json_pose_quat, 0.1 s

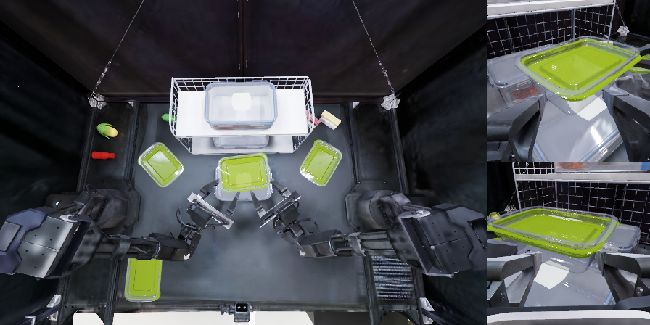R 73 -53 123, 82 57 -10, 57 -82 -1, 57. L 68 42 123, 82 -56 -10, -56 -83 1, 60. Camera -3 -3 771, 22 0 -97, 0 -100 0
{"right": {"position": [0.073, -0.053, 0.123], "rotation": [0.204, -0.709, -0.219, -0.639], "gripper": 0.057}, "left": {"position": [0.068, 0.042, 0.123], "rotation": [0.200, 0.711, -0.213, 0.640], "gripper": 0.060}}

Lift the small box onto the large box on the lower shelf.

{"right": {"position": [0.064, -0.046, 0.134], "rotation": [0.223, -0.700, -0.229, -0.639], "gripper": 0.056}, "left": {"position": [0.063, 0.038, 0.133], "rotation": [0.217, 0.705, -0.220, 0.639], "gripper": 0.059}}
